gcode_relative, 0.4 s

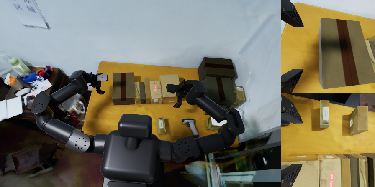R 411 -255 192, -3 20 -98, 99 13 0, 108. L 517 294 159, 37 -22 -90, -93 -13 -34, 108. Camera -137 -35 1259, 48 2 -88, 9 -100 2

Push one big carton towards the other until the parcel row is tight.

M2
